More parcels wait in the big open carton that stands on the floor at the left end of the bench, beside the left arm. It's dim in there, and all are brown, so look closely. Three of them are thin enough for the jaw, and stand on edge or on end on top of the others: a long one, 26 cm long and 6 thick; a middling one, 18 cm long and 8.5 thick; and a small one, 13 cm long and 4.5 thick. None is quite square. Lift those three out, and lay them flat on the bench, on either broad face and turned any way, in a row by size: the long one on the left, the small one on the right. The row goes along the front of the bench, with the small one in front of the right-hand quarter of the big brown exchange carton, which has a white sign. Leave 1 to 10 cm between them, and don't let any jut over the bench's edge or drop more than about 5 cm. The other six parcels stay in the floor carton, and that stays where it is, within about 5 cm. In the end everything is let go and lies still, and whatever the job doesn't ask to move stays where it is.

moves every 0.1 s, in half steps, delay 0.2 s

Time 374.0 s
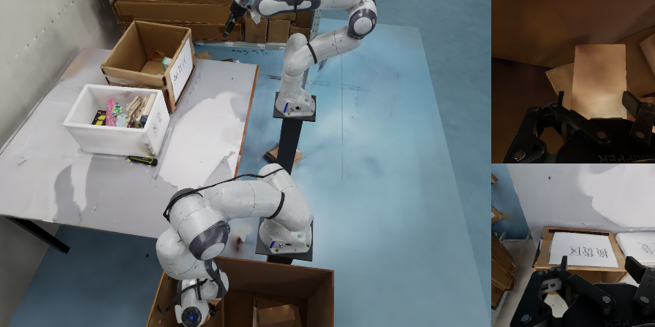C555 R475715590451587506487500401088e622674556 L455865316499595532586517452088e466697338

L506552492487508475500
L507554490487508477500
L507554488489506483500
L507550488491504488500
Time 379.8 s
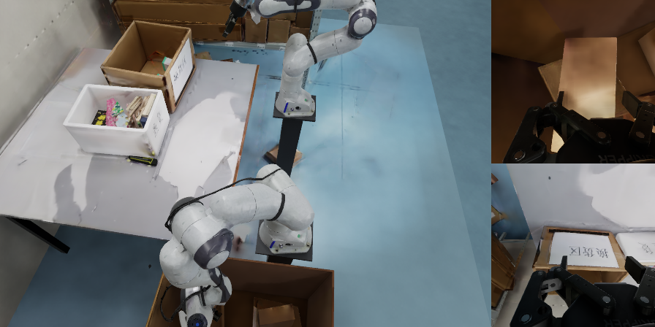C555 R475715590451587506487500401088e622674556 L458868312496594533586520453088e469700332

L485504519
L487506517498500494500
L491516513498502494500
L495522510498502492500
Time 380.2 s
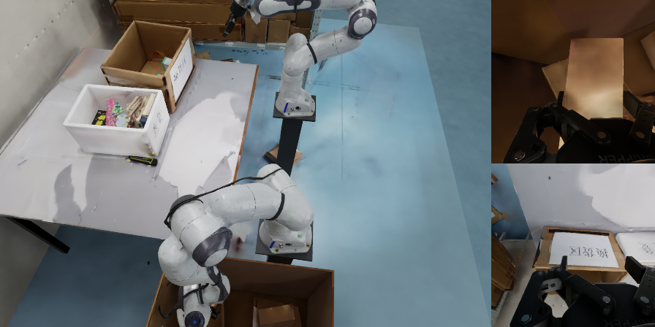C555 R475715590451587506487500401088e622674556 L455867313497595532586519453088e468700333

L499526510500502494500
L501530510497502490500
L504536508495504486500
L506536508493506480500
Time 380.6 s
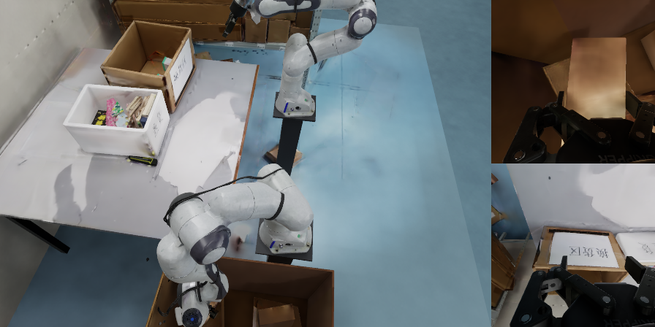C555 R475715590451587506487500401088e622674556 L454867314498595531586518453088e467700335

L506536508491508476500
L508538506489510475500
L510540503489510477500
L510538501491508480500
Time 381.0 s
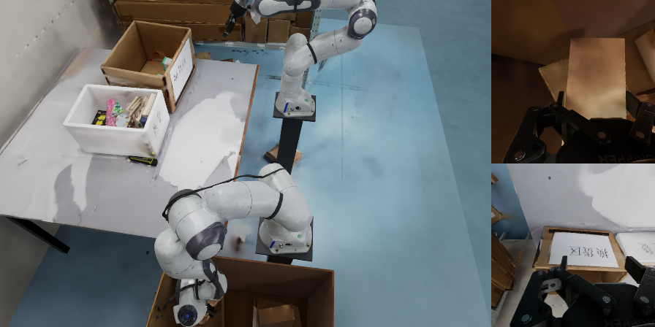C555 R475715590451587506487500401088e622674556 L455869314504596527587510451088e464701339

L510536499495506486500
L508530498497504490500
L508528498500502494500
L506524498
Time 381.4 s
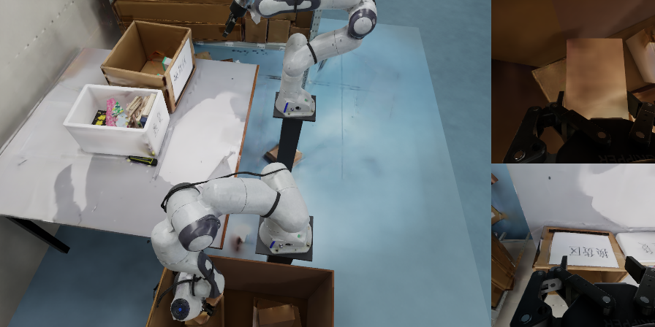C555 R475715590451587506487500401088e622674556 L455871315511597523586502448088e460704345

L506522498
L506520498
L504516500
L504510500
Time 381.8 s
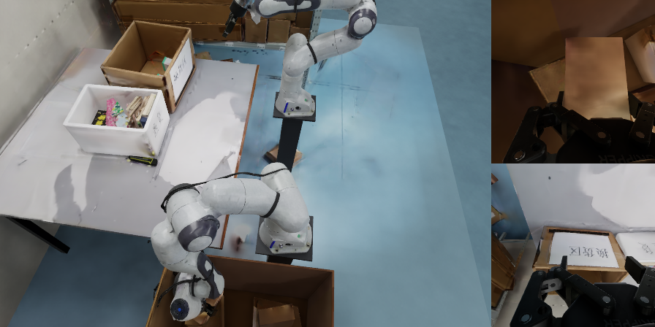C555 R475715590451587506487500401088e622674556 L456872314513597523585501448088e460705345

hold
hold
L500494502
L500494502
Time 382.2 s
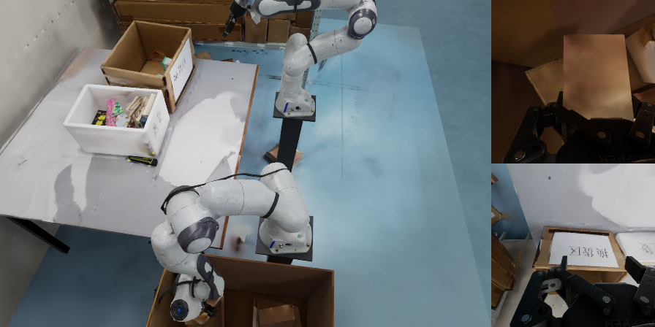C555 R475715590451587506487500401088e622674556 L456874314514596523585500448088e459708345

L500494502
L500494502
L500494504
L500494504
L500494504
L500494504
L500494504
L500494502
L500494502
L500494502
L500494502
L500496502
L500496502
L502498502
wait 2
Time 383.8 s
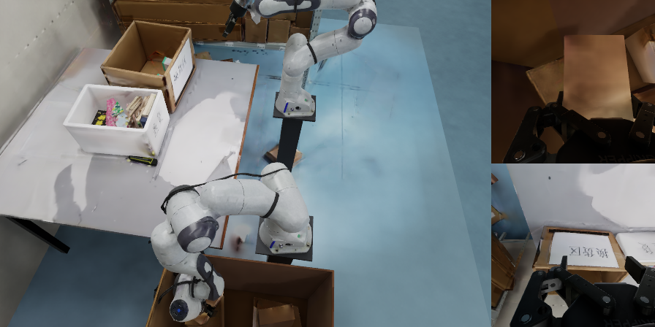C555 R475715590451587506487500401088e622674556 L456874314514596523585500448088e459707346

hold
hold
L500500500500500500460
L500500500500500500460
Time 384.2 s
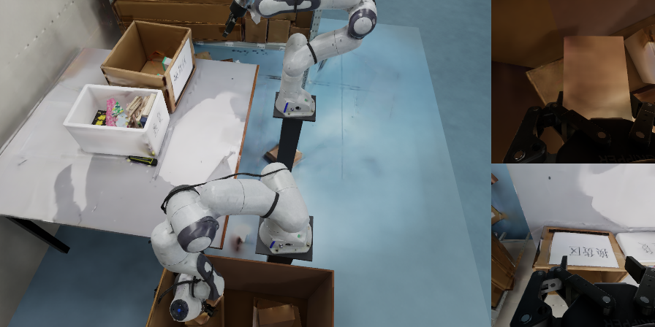C555 R475715590451587506487500401088e622674556 L456874314514596523585500448088e459707346

L500500500500500500460
L502502500500500500460
L502502500500500500460
L502502500500500500460
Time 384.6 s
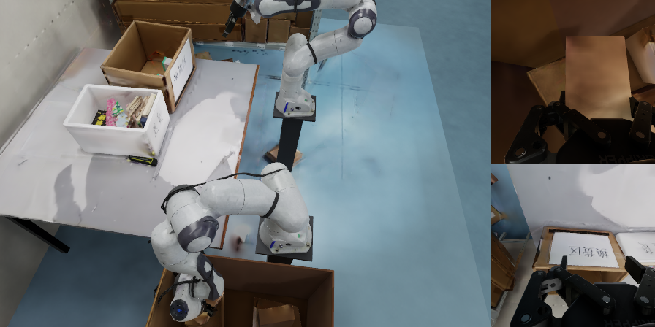C555 R475715590451587506487500401088e622674556 L456873314514596523585500448083e459707346

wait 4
L502492498
L504480498
L508444496
L510410493
L509362489504502504490
L507322490506502508490
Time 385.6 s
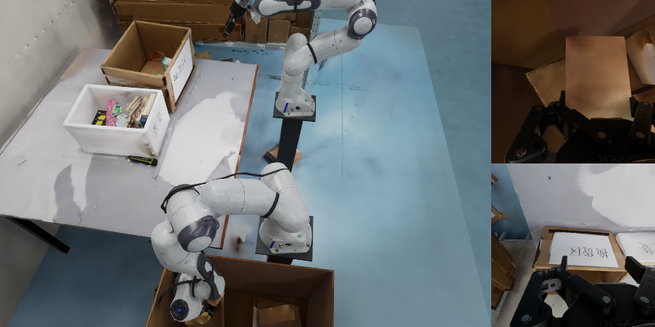C555 R475715590451587506487500401088e622674556 L458872314515596523585500447083e460704346

L503296490513502511490
L501284490515504515490
L495282486517504517490
L489286483517504521490
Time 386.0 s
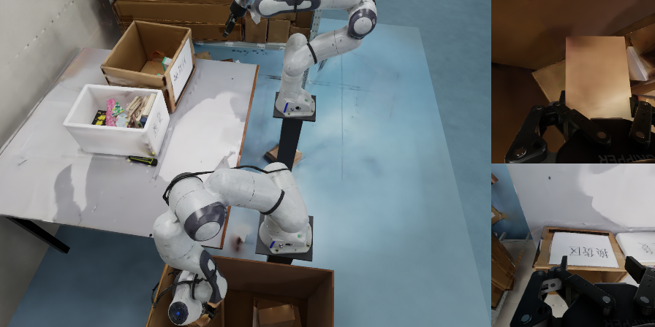C555 R475715590451587506487500401088e622674556 L460851310514596525584503445083e467688348

L481290479517506521490
L473294477517506521490
L467296486519508521490
L462298494519510523490
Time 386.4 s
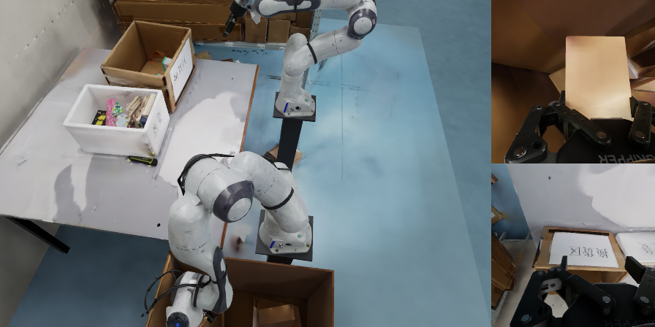C555 R475715590451587506487500401088e622674556 L460822307508594534581514443083e484667350

L461308512519514521490
L459316526521516521490
L459336550521518519490
L462350570523520519490
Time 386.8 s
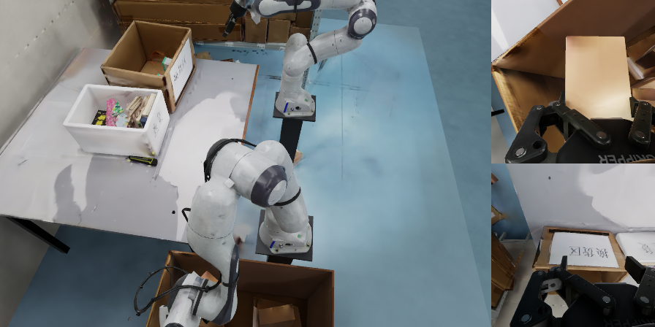C555 R475715590451587506487500401088e622674556 L458795308502589545575528440083e502654353

L465372600523524517490
L466386626525526517490
L472406650525530515490
L477420665525530515490
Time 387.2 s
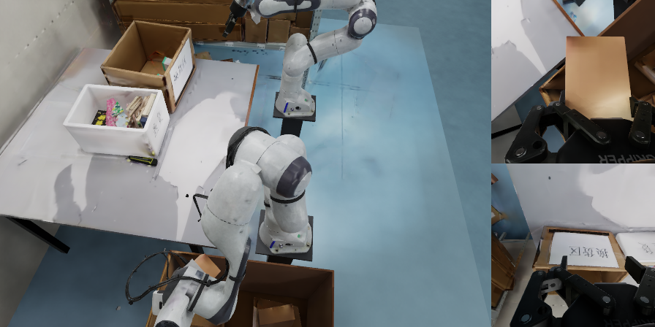C555 R475715590451587506487500401088e622674556 L456776321502582557566542438083e516649357

L479432673525530517490
L477438679527528517490
L475444684527526519490
L475448684527526519490
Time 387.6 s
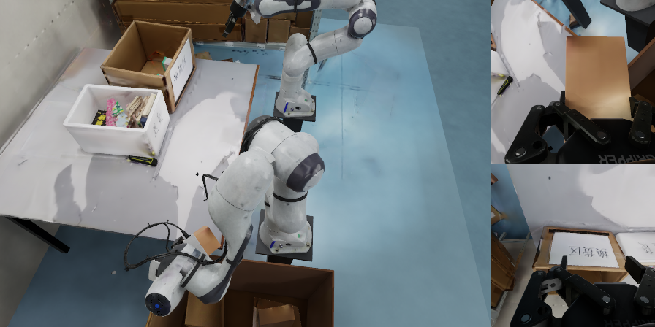C555 R475715590451587506487500401088e622674556 L455768346510574567554552434083e524647361

L477454683527524519490
L477456683527524519490
L479458683527524519490
L479462683527522519490
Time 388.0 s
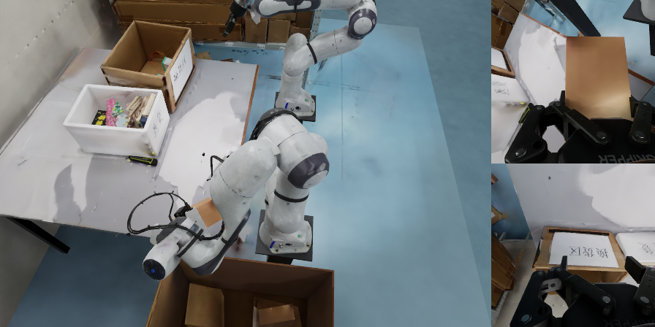C555 R475715590451587506487500401088e622674556 L456764374518566573543562434083e529646365

L479464683527522517490
L477468683525520517490
L475472684523518519490
L474476686521518519490
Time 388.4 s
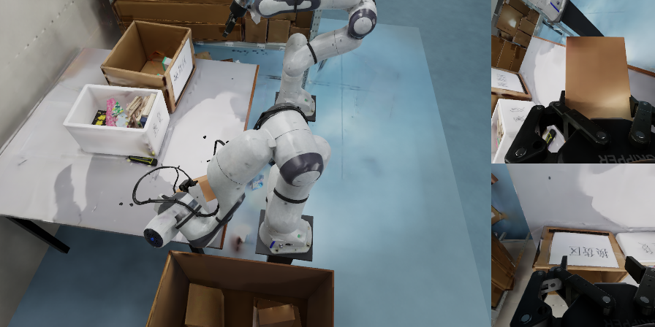C555 R475715590451587506487500401088e622674556 L457762402527557578533571437083e529646368

L476480686521516517490
L476484688521514515490
L474490690521514515490
L472494692519512515490
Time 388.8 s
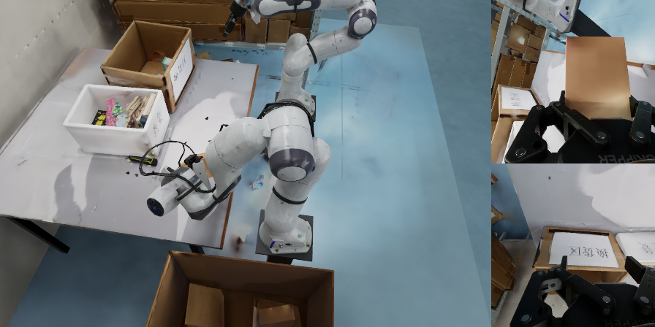C555 R475715590451587506487500401088e622674556 L460759429533551579523577441083e527646371

L468494696519512513490
L468494700519510513490
L469496704517510513490
L471498708517508513490
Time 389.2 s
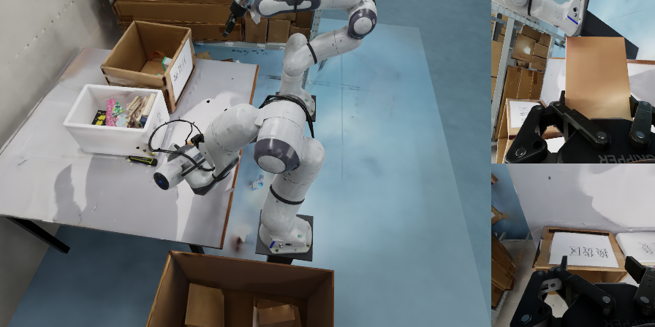C555 R475715590451587506487500401088e622674556 L463759455537547580515582444083e523646377

L473502712517506511490
L475504714517504511490
L475508716517504511490
L477512717516502509490
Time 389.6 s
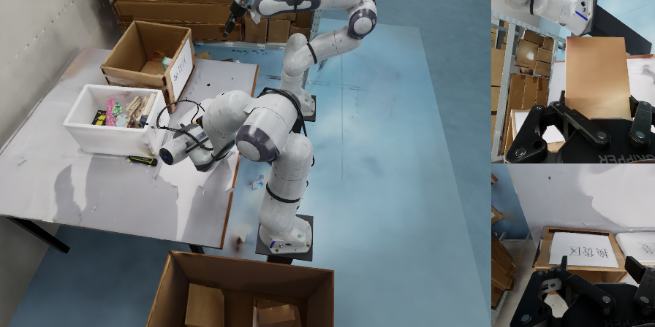C555 R475715590451587506487500401088e622674556 L466761482540546579509584447083e515649386

L477516721518502509490
L480520723518500509490
L480526725518500507490
L482530725518500507490
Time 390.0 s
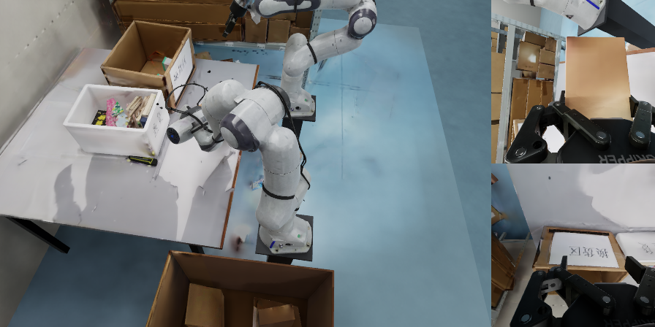C555 R475715590451587506487500401088e622674556 L468764508541545579504586449083e507654397

L482534727518498505490
L482538727518496505490
L482542727518496505490
L484546727518496505490
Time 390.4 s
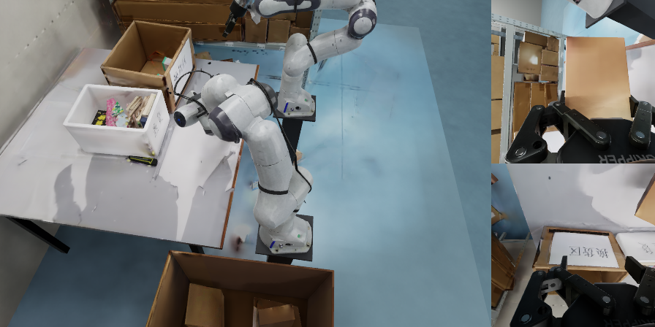C555 R475715590451587506487500401088e622674556 L471769535542544579499588452083e499664412

L483552721518494503490
L485558717518494503490
L484570689516494501490
L481578665514494501490
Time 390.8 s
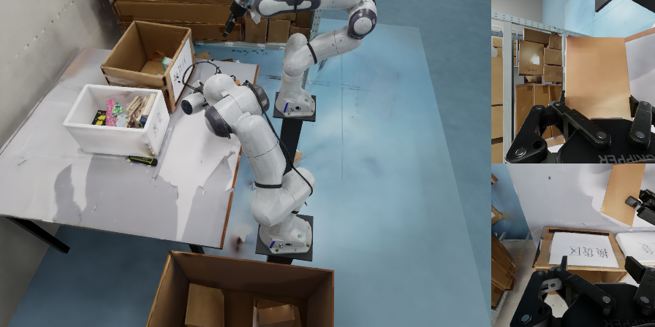C555 R475715590451587506487500401088e622674556 L474777561542542581495590456083e494680427

L475578627512494501490
L471572600512494501490
L470552572510494499490
L471534556508494500490
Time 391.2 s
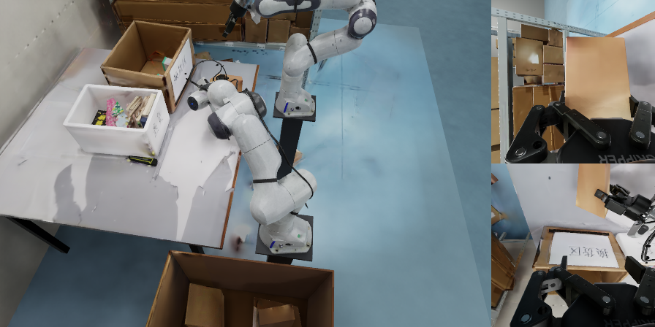C555 R475715590451587506487500401088e622674556 L477789580542539582494591459083e493700439

L472512543506494500490
L476498535506494500490
L480490531506494500490
L483490527506494500490
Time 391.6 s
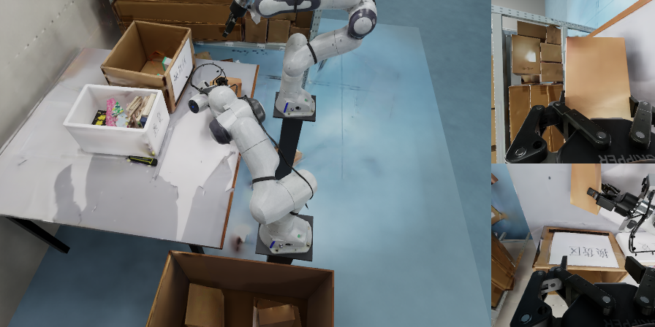C555 R475715590451587506487500401088e622674556 L475796585542538582493592461083e493710443

L483492525504494500490
L485494523504494498490
L485494523504496500490
L485492519504496500490
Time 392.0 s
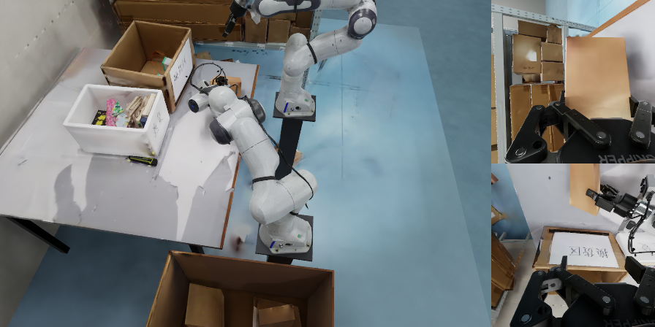C555 R475715590451587506487500401088e622674556 L475796586541538583494592461083e493711443

L487490515
L491490511
L494492504
L498496500
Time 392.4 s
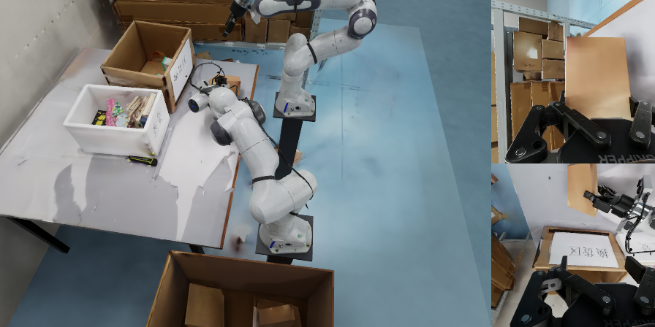C555 R475715590451587506487500401088e622674556 L473796588540537584494592462083e494714444

hold
hold
hold
hold
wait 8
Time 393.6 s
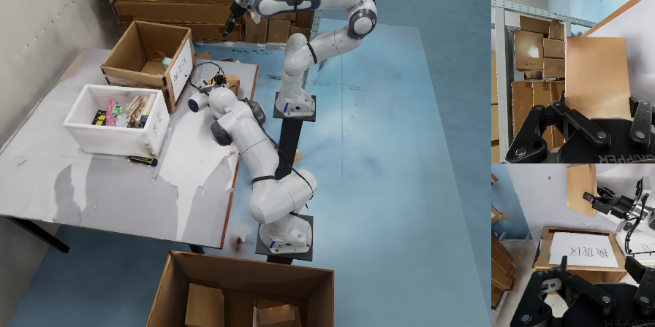C555 R475715590451587506487500401088e622674556 L473795589540536584495593462083e494715444

L502496498
L502502500
L502508500
L502514500
L502518500
L500516500502500502514
L498512502502500502506
L498508502502500502505
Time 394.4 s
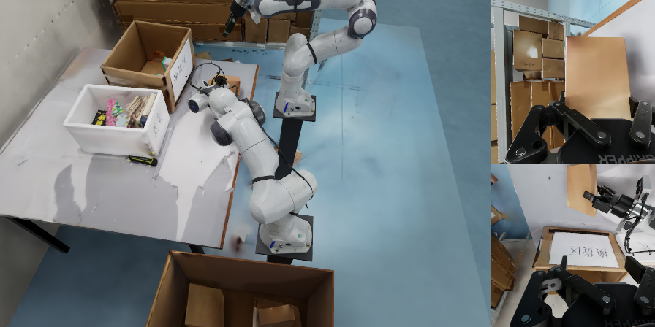C555 R475715590451587506487500401088e622674556 L473797588540537584495592462083e494715444

L498506504
L498506504
L498506504
L498506504
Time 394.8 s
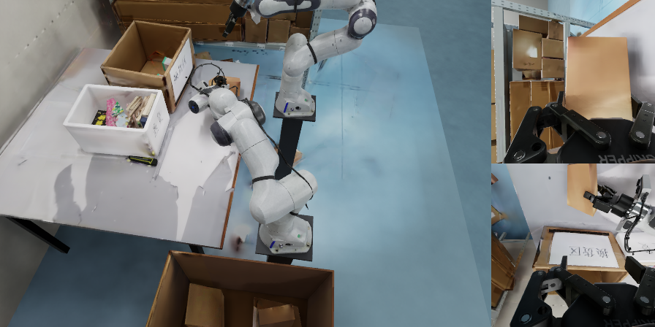C555 R475715590451587506487500401088e622674556 L473797588540537584496592462088e494715444

L498506504
L498506504
L498506504
L498504504
L498500496
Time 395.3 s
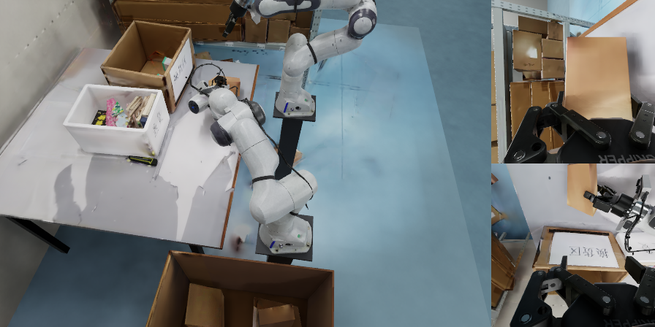C555 R475715590451587506487500401088e622674556 L473798588540537584495592462088e494715444

L497496488
L495496472
L494496454
L490498432
